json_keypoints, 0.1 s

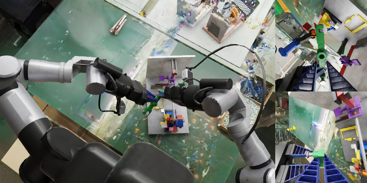R 371 72 255, -3 67 -75, 26 -72 -65, 12. L 346 85 250, 25 -71 -66, 45 69 -57, 25. Camera 118 25 1130, 24 15 -96, 53 -85 0
{"right": {"points": [374.9, -8.2, 344.1, 367.0, 83.1, 265.0, 375.1, 60.3, 244.3]}, "left": {"points": [316.3, 170.3, 328.9, 356.3, 100.5, 237.2, 336.0, 69.5, 263.0]}}

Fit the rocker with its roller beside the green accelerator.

{"right": {"points": [374.9, -8.2, 344.0, 368.5, 78.9, 261.2, 373.6, 64.6, 248.1]}, "left": {"points": [312.4, 183.2, 340.2, 353.1, 114.1, 248.0, 332.3, 82.2, 274.3]}}
